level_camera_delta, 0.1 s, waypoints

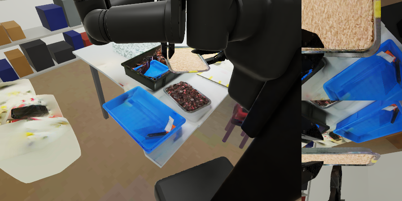R 246 388 745, -96 28 -10, -27 -96 -3, 43. L 81 374 726, 6 100 0, -99 6 -11, 12. Camera 657, 0 67 74, 100 0 0

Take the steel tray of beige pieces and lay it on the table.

R493500500500501500501 L500500500500500500488
